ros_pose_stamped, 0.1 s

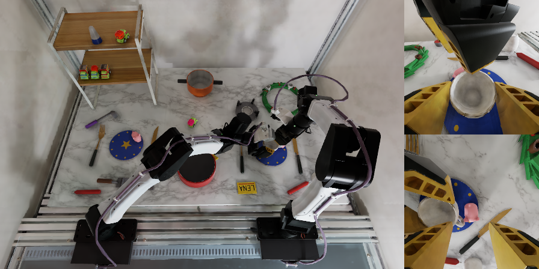R 334 -346 73, 13 9 -99, 62 -78 1, 55. L 312 -294 51, -1 -94 -33, -100 3 -4, 61. Camera -109 -6 850, 50 -1 -86, -1 -100 1
right_pose: {position: {x: 0.3338, y: -0.3463, z: 0.0730}, orientation: {x: -0.941, y: -0.328, z: -0.076, w: 0.019}}
right_gripper: {position: 0.0552}
left_pose: {position: {x: 0.3121, y: -0.2937, z: 0.0511}, orientation: {x: 0.559, y: -0.593, z: 0.417, w: 0.403}}
left_gripper: {position: 0.0614}

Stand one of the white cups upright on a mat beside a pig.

right_gripper: {position: 0.0564}
left_pose: {position: {x: 0.3121, y: -0.2937, z: 0.0511}, orientation: {x: 0.560, y: -0.592, z: 0.416, w: 0.404}}
left_gripper: {position: 0.0578}
